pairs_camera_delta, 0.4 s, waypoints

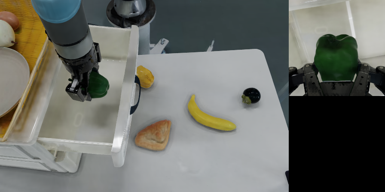R -138 -25 662, 2 47 88, 26 -85 45, 65. Camera 868, -2 -47 -88

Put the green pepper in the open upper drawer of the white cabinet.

position x=-5 y=+41 z=+88 rotation rx=+0.1 ry=+0.0 rz=+0.0 grip=-41
